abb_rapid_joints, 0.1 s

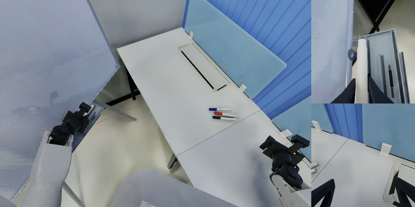R joints 13 -52 25 114 -61 -6 -49, 496 -349 156, 84 -24 -49, -27 -96 1, 81. L joints -37 5 34 -116 -22 27 31, 306 532 118, 69 25 -67, -8 -90 -42, 17. Torso joints -206. Base. Head 22 60. Camera 132 80 817, 46 18 -87, 37 -93 0
T_ROB_R: MoveAbsJ [12.9,-52.1,24.5,114.0,-60.7,-6.0,-48.8], vmax, fine, tool0;
T_ROB_R: g_MoveTo 81.0;
T_ROB_L: MoveAbsJ [-36.8,5.4,34.0,-116.5,-21.7,26.7,31.0], vmax, fine, tool0;
T_ROB_L: g_MoveTo 17.1;
Set_torso [-205.5];
Set_base [0.0,0.0,0.0];
Set_head [22.2,60.1];

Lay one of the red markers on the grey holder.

T_ROB_R: g_MoveTo 81.8;
T_ROB_L: MoveAbsJ [-36.5,5.7,34.2,-115.6,-21.4,26.0,31.2], vmax, fine, tool0;
T_ROB_L: g_MoveTo 0.0;
